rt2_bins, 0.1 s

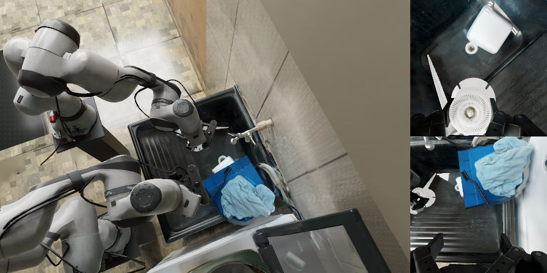R 366 -281 1165, 27 3 -96, 0 -100 -4, 88. L 479 -47 938, 9 -7 -99, -67 -74 -1, 56. Camera 377 -398 2134, 11 28 -95, 93 -37 0

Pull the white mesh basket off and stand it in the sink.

0 128 127 129 128 127 127 4 132 127 117 128 128 128 206
